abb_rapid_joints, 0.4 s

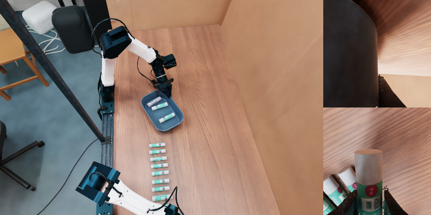R joints -31 99 66 -54 1 -5, 267 -414 72, 3 -5 -100, -45 -89 3, 22. L joints 14 105 55 -31 49 -111, 342 207 58, 28 -70 -66, 87 47 -13, 4. Camera 242 -423 1034, 5 50 -87, 99 -10 -1
T_ROB_R: MoveAbsJ [-30.9,99.0,66.2,-53.6,1.3,-4.8], vmax, fine, tool0;
T_ROB_R: g_MoveTo 21.9;
T_ROB_L: MoveAbsJ [13.8,105.4,54.5,-30.7,48.6,-111.0], vmax, fine, tool0;
T_ROB_L: g_MoveTo 3.9;

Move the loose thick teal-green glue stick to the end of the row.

T_ROB_R: MoveAbsJ [-35.4,100.7,59.0,-45.0,-1.2,-36.0], vmax, fine, tool0;
T_ROB_R: g_MoveTo 16.3;
T_ROB_L: MoveAbsJ [13.5,105.7,54.4,-31.1,47.8,-110.8], vmax, fine, tool0;
T_ROB_L: g_MoveTo 0.0;
